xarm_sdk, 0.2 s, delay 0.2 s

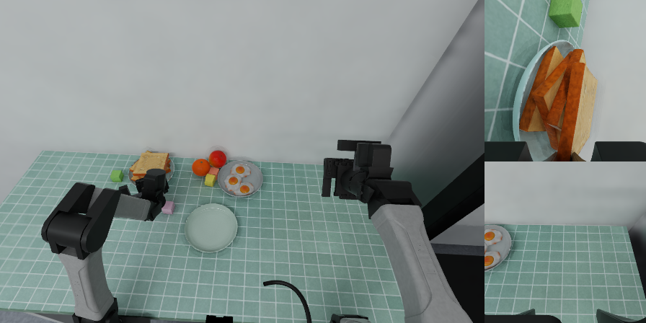R 337 -300 244, 73 0 -68, 1 -100 1, 74. L 499 275 61, 80 42 -44, 39 20 90, 17. Camera -77 -32 828, 65 1 -76, 4 -100 3
right.set_servo_cartesian([337.0, -299.9, 243.5, 179.3, -46.9, 0.9])
right.set_gripper_position(850)
left.set_servo_cartesian([498.7, 275.4, 60.9, 115.9, -0.5, 117.6])
left.set_gripper_position(191)

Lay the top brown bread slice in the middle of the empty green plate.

right.set_servo_cartesian([336.9, -300.0, 243.3, 179.2, -46.9, 0.9])
left.set_servo_cartesian([503.5, 276.3, 84.8, 103.8, -0.6, 117.8])
left.set_gripper_position(79)
